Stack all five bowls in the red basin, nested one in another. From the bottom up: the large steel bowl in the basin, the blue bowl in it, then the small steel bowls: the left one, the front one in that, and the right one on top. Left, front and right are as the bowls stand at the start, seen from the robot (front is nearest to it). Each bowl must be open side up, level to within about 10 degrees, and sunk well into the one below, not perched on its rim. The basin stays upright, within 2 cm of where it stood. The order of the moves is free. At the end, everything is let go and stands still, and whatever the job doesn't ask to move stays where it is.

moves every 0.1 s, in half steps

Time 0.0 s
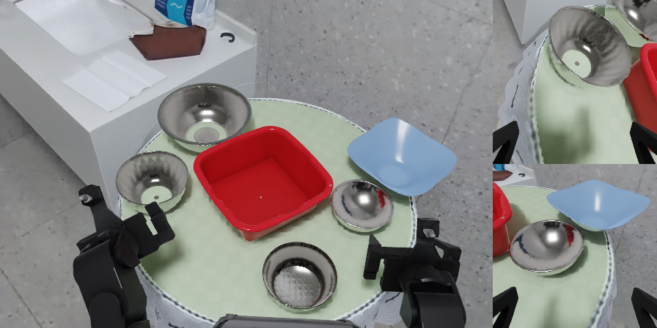C547 R569677364505536593600499496099e576689248 L455677370505560580588460526099e459690268

R513500513494500508495 L500480508500500500482
R527498525491500517495 L501454518502500500482
R550490543489504519489 L503446548504502498475e460488572
R561492549485506523492 L506440572504504498485e447480593
R546494536491504515500 L501462560502506504493
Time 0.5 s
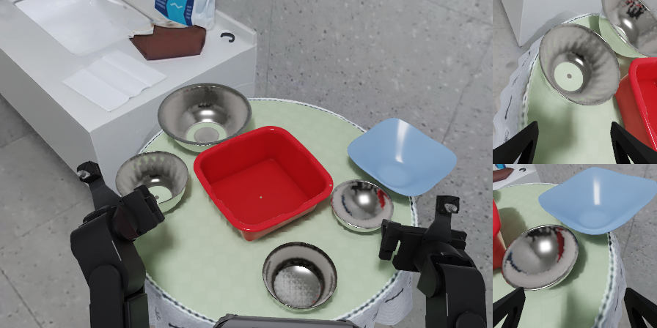C547 R575676372497545589599515496087e579688258 L454669378505562579587459526064e453688279

R546498534491504515492 L503482560500502500492
R544502536485502523492 L510492568498504496491e475478565
R552496539487506517495 L507496566496504496495e467476562
R552490541489506517491 L500482574500504504494
R548500540485502523491 L500490576498502500494
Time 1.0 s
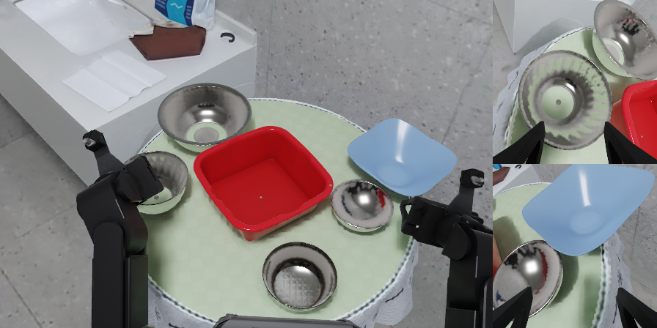C547 R582676379489553584595530493074e583685269 L454668390507563577587458526052e449684291

R550502537487504519500 L508498568496504496500
R554498537487506519492 L504494570498502498494
R548502538483504525492 L500496574498502498494e477462563
R548498538487504519500 L500494570e475462559
R550496537487504519491 L492494571496502502495
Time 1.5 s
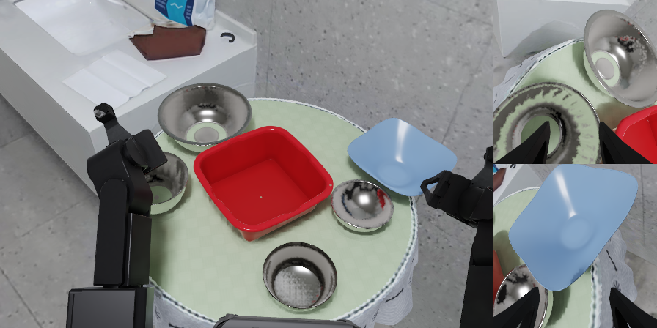C547 R592675390478561576587548487059e588678284 L456669408510565575586456526042e447676306

R548502538483504525491 L502498574494502498495
R548500538487504521500 L504496568
R550500537487504521492e542458540 L502496568498502496495
R548504536483504523492e546452540 L502504570496504496495
R548506532483502517500 L497504566496502496500
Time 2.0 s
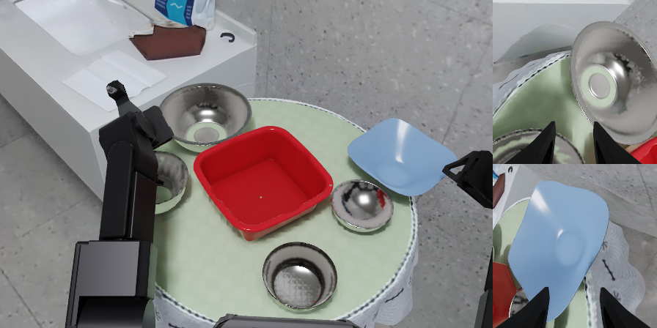C547 R602674399466564569575562479044e596669295 L458670425513567573586456525033e447667317

R532502532487500519492 L493502556
R525508527487500517492 L490506545496500498500
R529506522489502515500 L492510536
R527502517493502510500e533464516 L492500534
R519502511494502508500e530472506 L491492524
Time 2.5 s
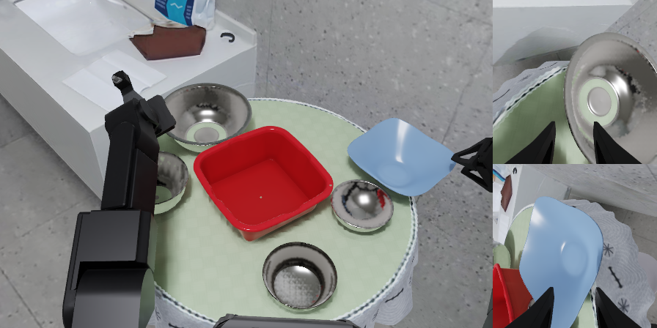C547 R607673405457564564567570474036e601660302 L458673433513569571586457526033e447660325

R520508505492502500500 L493494520
R513502509494500504500 L491492520502500496500
R511498511496500506500 L491492520
R515498509496502506500 L489490523
R516502507496502506500 L491490522
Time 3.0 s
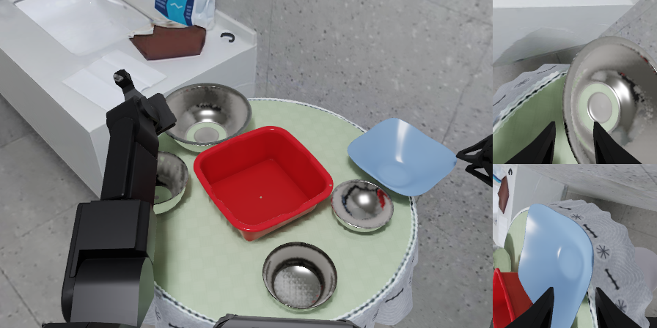C547 R609674408455565562564572471036e604656305 L458675437514569571586456526033e446657327

R512502507496500504500e522474505 L493490518
R510500503e522480501 L493488512
R514504495 L492486508
R506502498 L492484508
L492482508
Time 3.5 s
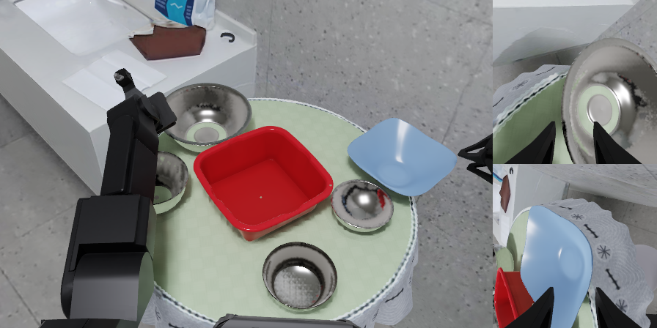C547 R610674408453565560562572471036e606653305 L457675438514569571586456526033e446655328

L492484506
L496492504
hold
hold
hold
hold
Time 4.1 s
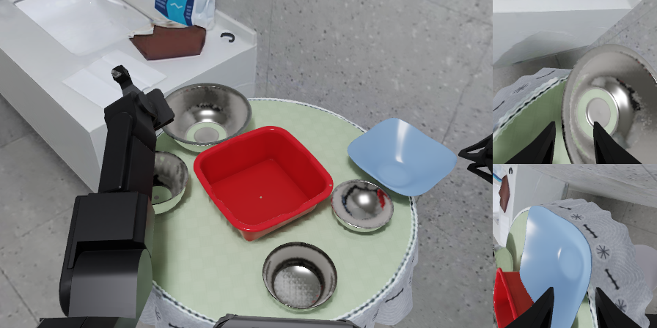C547 R610674408454565560563572470036e607653305 L457674439514568571586455526033e446655328

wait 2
L501522510
L501544522
L501560524494500498500
L503560524492500498500
L503544518492500500500
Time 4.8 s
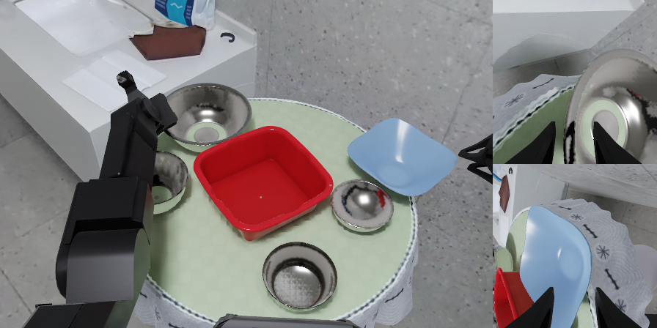C547 R610674408454565560563572470036e607653305 L457682445514567573585455525033e445648333

L505532510492500500500
L504522504496500500467
L502516496496500498467
L500510496498500500483
L498506496
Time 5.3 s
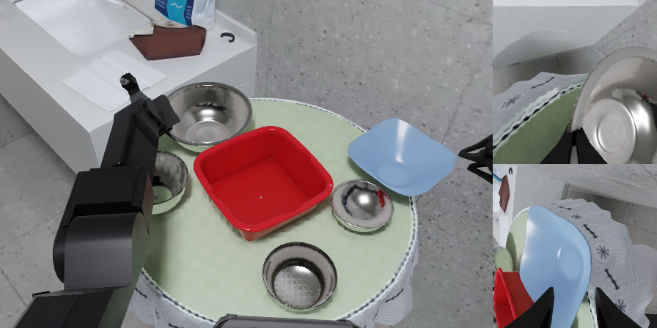C547 R610674408454565560563572470036e607653305 L457684447515569571585455526002e445644335

L500506496
L500506496
L498492500510500507499
L496480504519500513499
L498480504521502513499
L502484504517502511499
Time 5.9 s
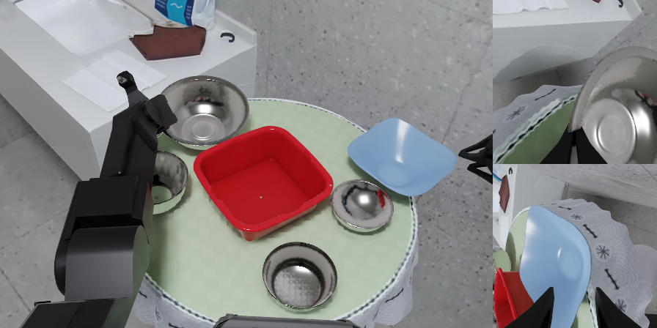C547 R610674408454565560563572470036e607653305 L455681447510562578587457522002e445648333

L502484506510502507499
L502484508504502504499
L502480504498502500499
L502472502492502498499
L504442502490500495499
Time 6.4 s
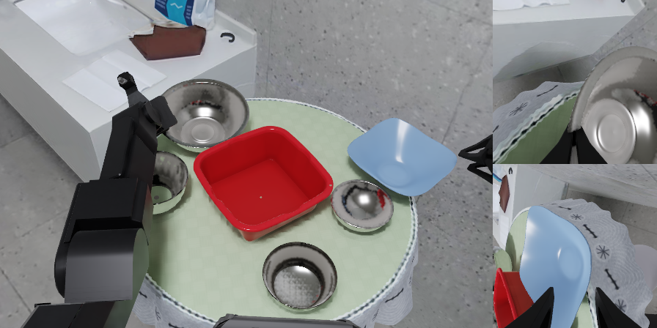C547 R610674408454565560563572470036e607653305 L455682446511566574587458524002e445648333

L506414504489500491499
L518392501498500492499
L530386492502500496499
L535406486506502500499
L549428483508504500499
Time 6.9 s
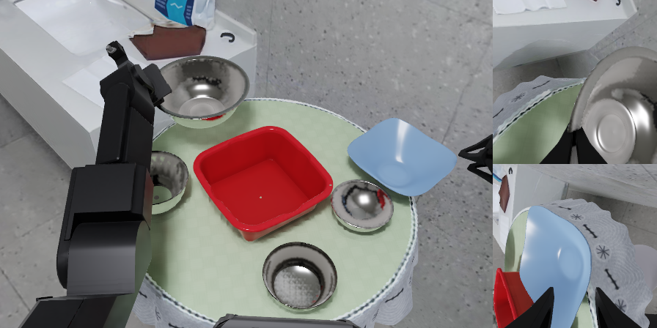C547 R610674408454565560563572470036e607653305 L457661443514570570584454529002e446646334

L541462488506504502499
L524488495
L512508495
L510508495
L510502497
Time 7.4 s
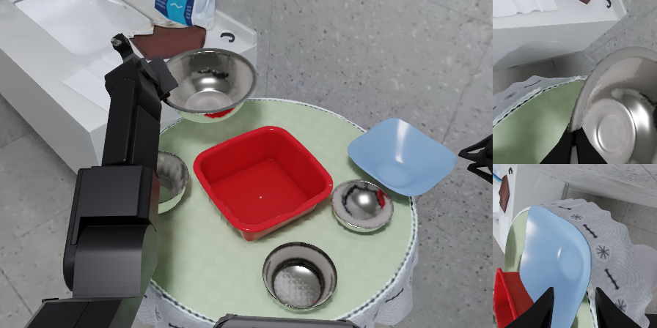C547 R610674408454565560563572470036e607653305 L459658442514568572585454527002e448647334

L510500497
L512500499
L510500499
L508500500
hold
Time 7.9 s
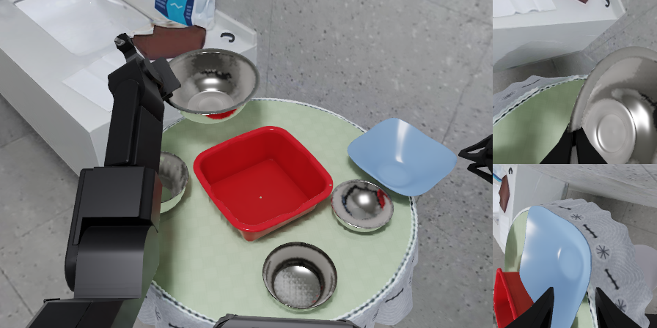C547 R610674408454565560563572470036e607653305 L461658442514568572585454526002e448648334

hold
hold
L515500483500508500499
L530498468498516502499
L544498456500522506499
L549494449502524506499
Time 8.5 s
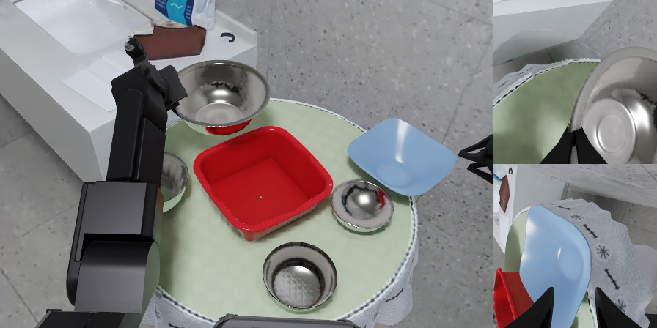C547 R610674408454565560563572470036e607653305 L467659435521570568589457517002e448652330

L540488462504518504499
L538486462504518504499
L544490454502524504499
L542486460504522504499
L544496456502522502499e485518483
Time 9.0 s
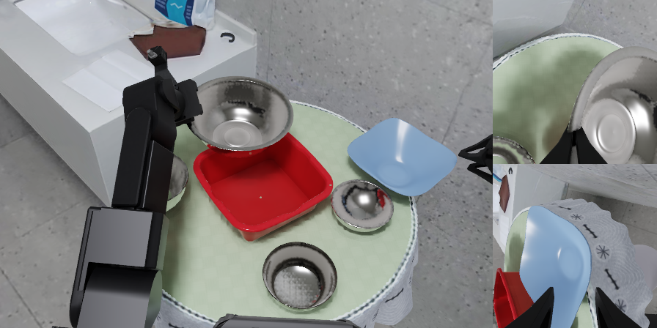C547 R610674408454565560563572470036e607653305 L478658424532570564591460499002e449659325

L549498449500524504499e483518483
L536498454502520508499
L518518465502516504499
L520540467502516504499
L518550467498514504499
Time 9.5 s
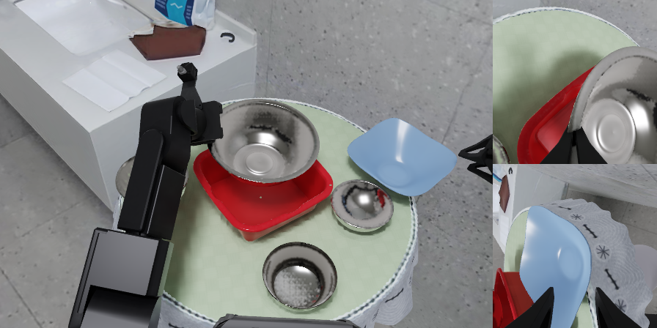C547 R610674408454565560563572470036e607653305 L489660415539570559591463483002e448664321

L509554480496508502499e475516479
L496544496e471506489
L484544499
L486538501
L492528500
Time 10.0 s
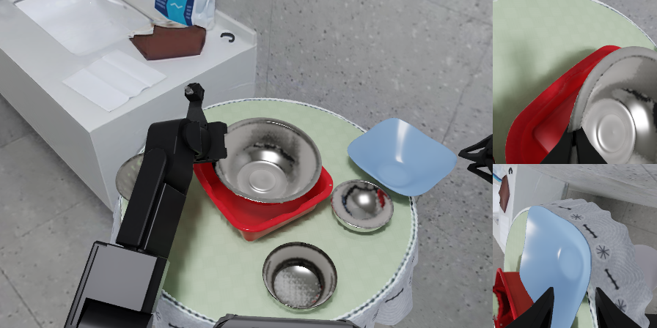C547 R610674408454565560563572470036e607653305 L491670412541571558591464480002e445667317

L492530498
L492530498
L492526500
L492526500
L492524500
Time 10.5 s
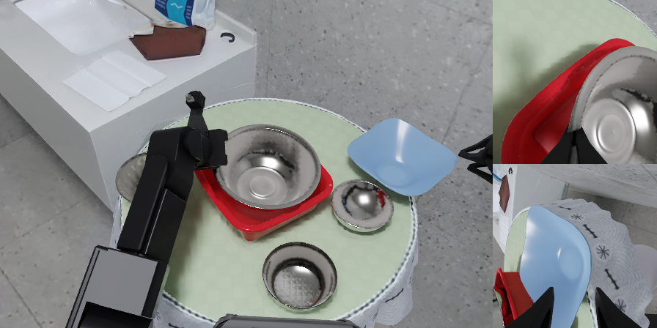C547 R610674408454565560563572470036e607653305 L491674412541571558591464480002e445668316

L492526498
L492520498
L492516498
L492510500
L492508502
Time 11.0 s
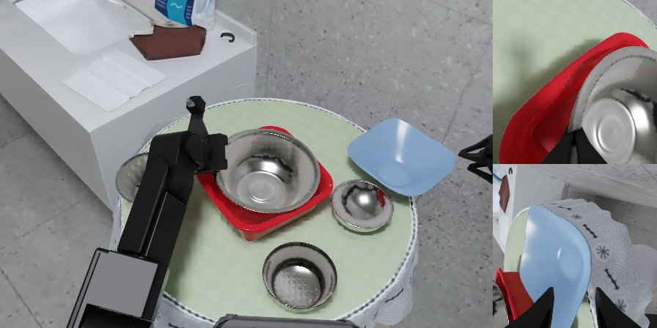C547 R610674408454565560563572470036e607653305 L491677411541571557591464480002e445669315

L492506502
L492506502
L492504502
L494502500
L496500500
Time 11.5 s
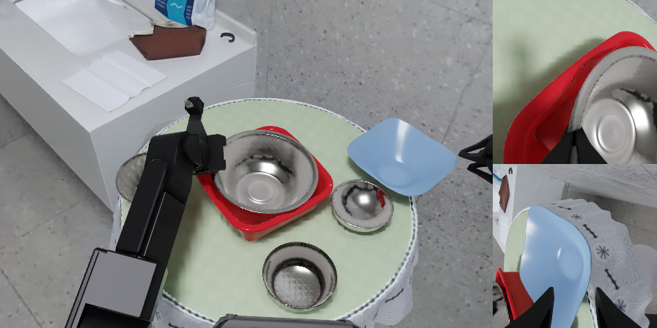C547 R610674408454565560563572470036e607653305 L490678411541572557591464480002e444669315

hold
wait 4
R494524508 L504496500500500500514
R489548517 L508494500500500500513
R477562521 L510494497500500500522
R468552530 L510496497500502500513
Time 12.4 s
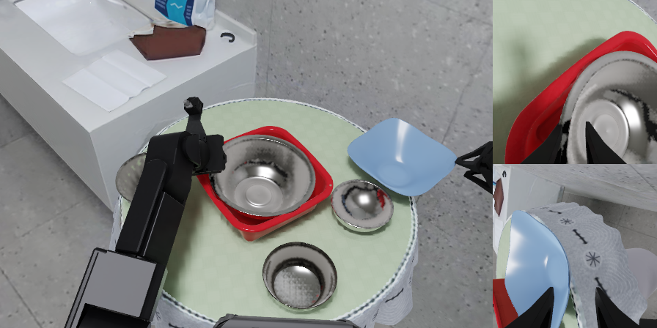C547 R612681410456565562563572470036e607652306 L490678411540572556591464481019e444669315

R461534528 L499486490502502500507
R463524522498498504500 L487478485
R477512511498498502464 L473458487
R480504507498496502464 L455454490
R480496509500498502480 L448446501
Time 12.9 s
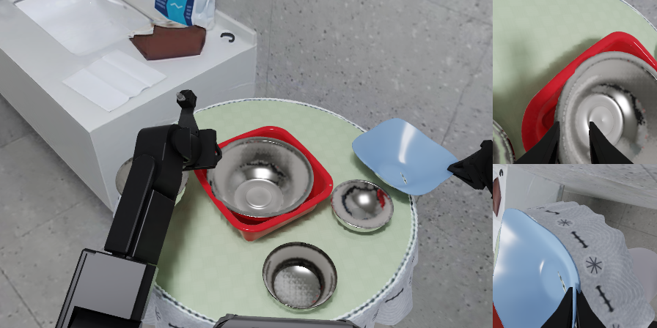C547 R609685414455565562562572469002e605649310 L486671408542573555591464479026e441668315

R482498507 L444436511e455472518
R482504503 L457446512e459470520
R482506503 L459440516506498504506
R482506503 L474448509502500500506
R484490503 L486466507
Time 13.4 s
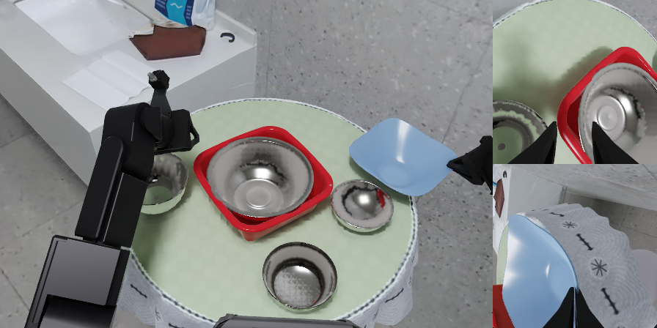C547 R608684415455564562562573470001e604649311 L476661410541573555591464480031e433663318

R488472501 L494478506e478482509
R490446501 L496490502e474482507
R494424502 L492492502502500506500
R498434506508498498500 L502488502
R490438505508498498500 L508486502
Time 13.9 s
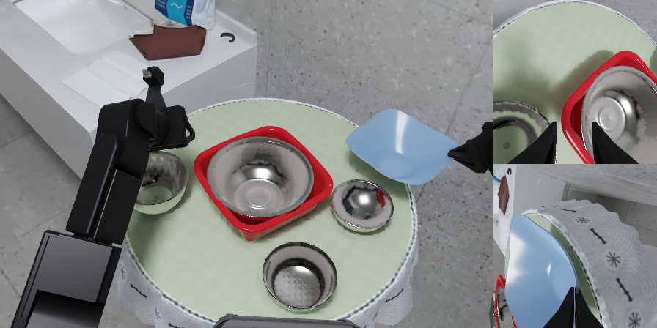C547 R605675414454566559561572468001e604650311 L474660410541572556591463481031e429661318

R486442499 L502490502
R480434503508500498500 L502496502e478484505
R482448501508500498500 Le474482505
R488470501506498498500e514496493 L492502500500500506500
R490480499e518492493 L492500500
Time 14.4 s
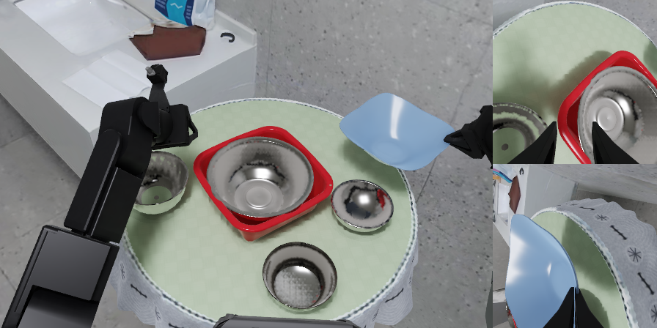C547 R599665414452564560561573470001e603650311 L475659410541572556591464480031e427659319

R500482492
R512474491
R510474493 Le476484503
R508478494 Le474482505
R504480494 L494500500
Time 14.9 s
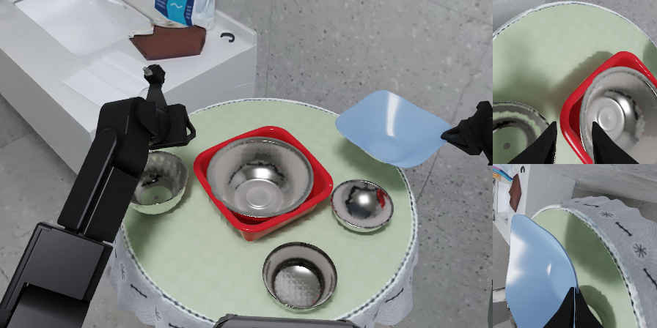C547 R597662413453564560561573470001e603650311 L474659410541572556591464481031e424657320

R502480496e522490491 L506498500
R502482496e524486491 L506500500
R514490493
R520490497 L504502500e488490503
R516492497 Le488490503
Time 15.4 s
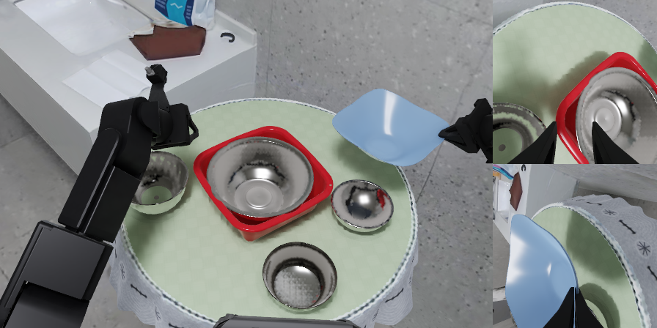C547 R596661413453565560562573470001e605649310 L476659410541572556591463480031e424656320

R516492497 L494500500
R516492497 L494498502
R514492497
R506494498
hold
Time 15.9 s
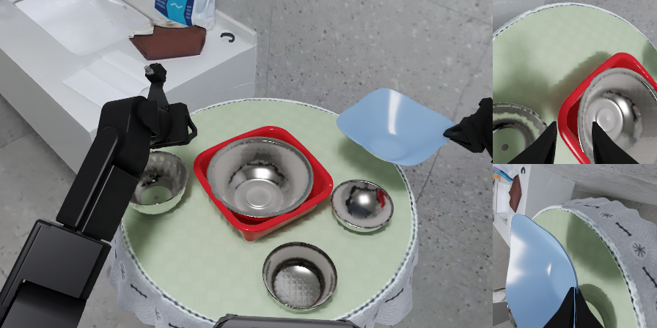C547 R598660413454565561563572470001e606649309 L475659411541572556591464480031e423655320

hold
hold
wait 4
R474496495 L488506497498502502500
R447490489 L476512495494502504500
R421486488 L464516496492502506500
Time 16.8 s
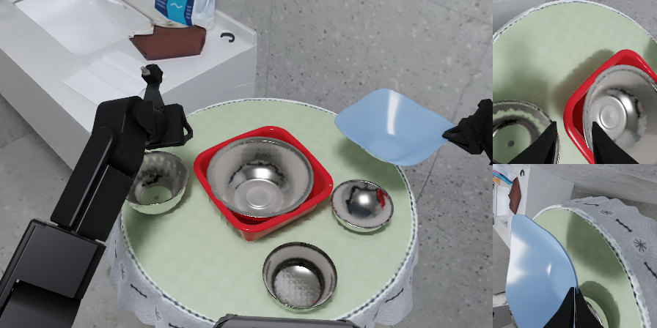C547 R595659411456565562561572468001e606650308 L472660410541573554591465480031e420654320

R401486491504494502500 L468516496492502506500
R397486489504492502500e474522501 L468516498492500506500e468480498
R436492493504494500500e492508498 L484510499e474478501
R441492491504494498500 L472512499496500506500
R433494489 L470514496492504504500
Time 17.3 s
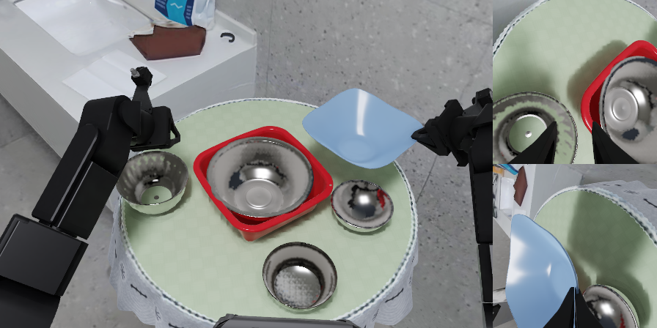C547 R579657408455565561562572469001e601654308 L467662409539577550592467479031e414651319

R411494487 L462522496490502507500
R421496492504494502500 L468516500494500506500
R427494492504494502500 L472514497494502504500e472476499
R429498488e480510503 L472518493490504507500e468470500
R409496487e472512505 L448520497491500513500
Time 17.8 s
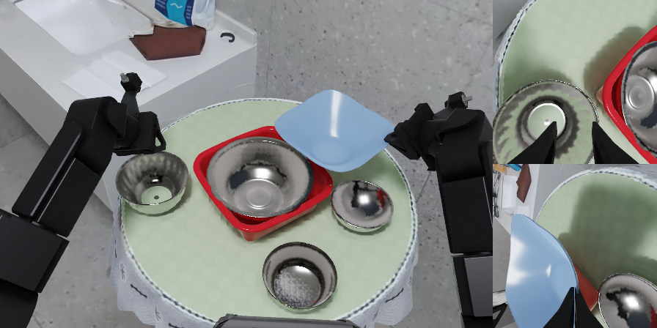C547 R565657405455564562562573470000e596658308 L459665408536582544593470479031e408646319

R423498488502492502500 L466514500494500506500
R427496490504494504500 L476518497492502504500
R429498488 L472520493490502507500e478476499
R407498483 L458520494490500507500e470468498
R423496488502494502500 L458512498494500508500
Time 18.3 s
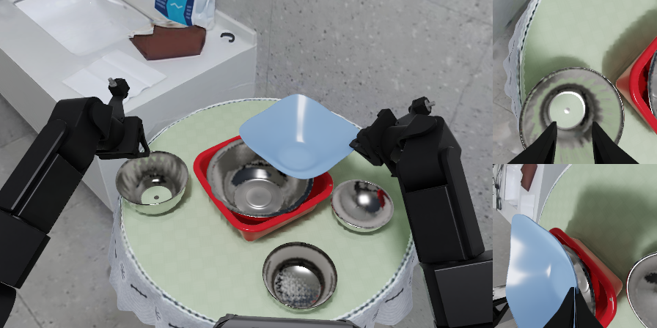C547 R548657402453563562561574472000e589662309 L450669406533587538594473479031e403641318

R433506489 L468512500494500506500
R435522489 L476516495492502504500
R413530483 L470518496490504505500
R431518486500494504500 L474514497494500504500e482472501
R462526494 L474510499496498504500e480470501
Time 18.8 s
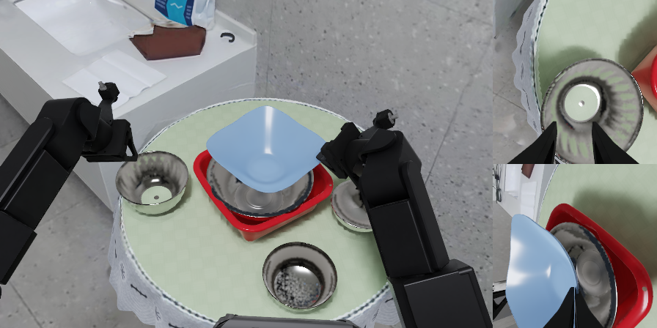C547 R535662399452562562562574474000e581666308 L445671406531589533594475479031e400637318

R484540501 L474510497496502508500
R486554497 L482510497494502504500
R484548497 L486512497494500502500
R484530501 L488508499
R488522503 L486506499498500502500e488476503
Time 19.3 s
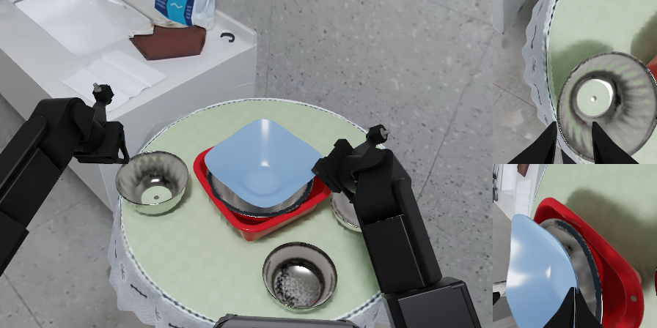C547 R534671399453562562563574475000e579670304 L442673405529591530595476478031e398634318

R490520503 L488506499e488472503
R490522501 L480506499496500506500
R490522501 L490506499
R490520503 L494510498
R490518503 L494508498498502502500
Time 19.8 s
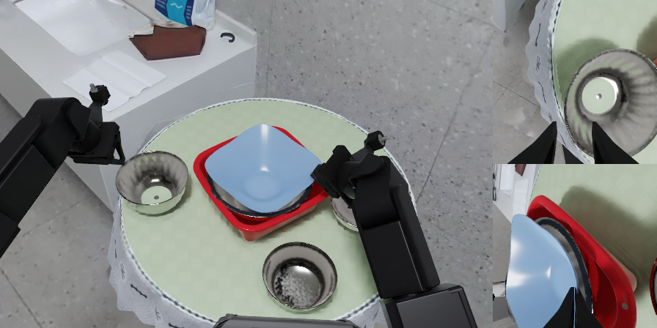C547 R534674399453562562563574475000e579671303 L439673405528591530595478478031e397631318

R490518503 L492508496e494482502
R490514501 L494506498e494482502
R490508501 L488502501
R490504503 L496502502
R490502503 L498504500
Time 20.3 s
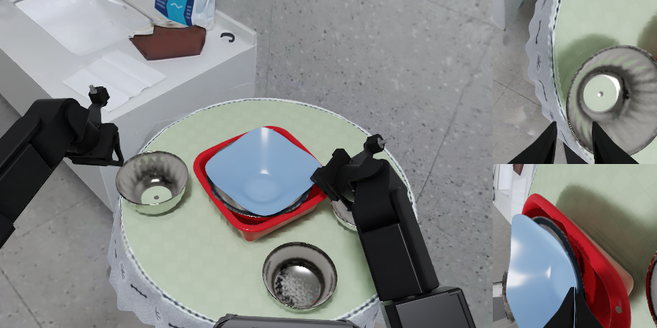C547 R534676399452562562563574474000e578672302 L439673405528592528595478478031e396628318

R490502503 L498504500
R492502502
hold
hold
hold
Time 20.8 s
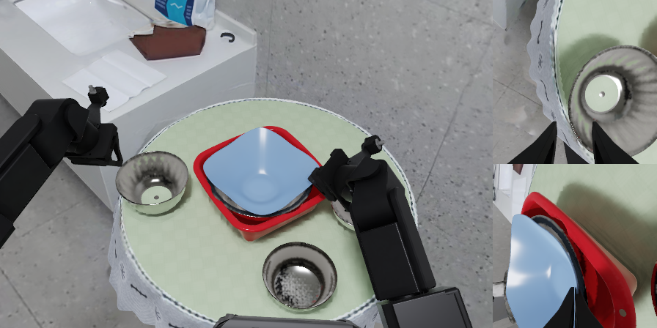C547 R533677399452562562562574473000e577672302 L438674405527592529595478478031e396629318

hold
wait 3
R498494500502500500514 L506528502
R498488500502500500512 L510552505
R498486500500500500518 L517564509
R498490500500500498511 L524574505494502500500
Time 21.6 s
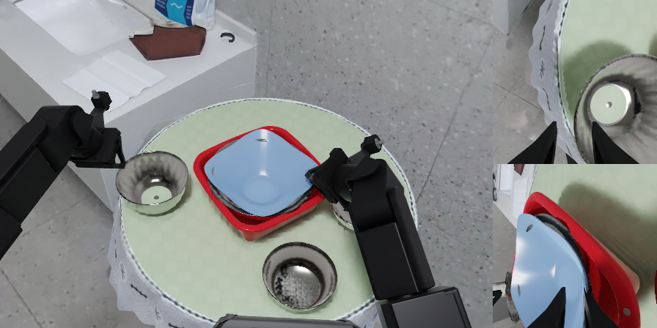C547 R533676399452562562561575473018e577672302 L439680408527591531595480478031e398630319

R508486492502500498507 L518560501494500500500
R519482481 L510538501
R535466474 L504520500498500498469
R554458469 L504512498498500498469
R563446475504502496507 L508508496498500498484
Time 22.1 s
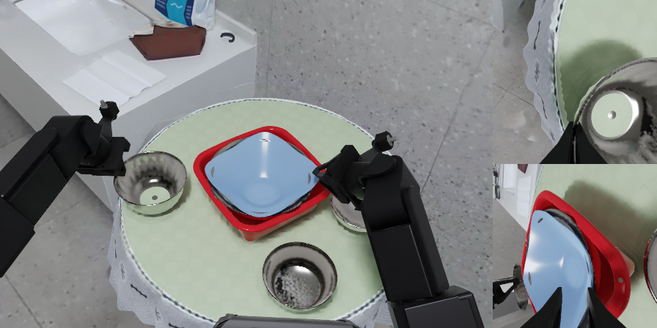C547 R537669394450562561560575473023e581671302 L440685409527592530595479478002e401632321

R561440479504502496507 L508510496
R545450488504502496500 L508508496
R542446492506502496500 L508508496
R542444490506500496500 L508508496
R536458494506502496500 L508490496
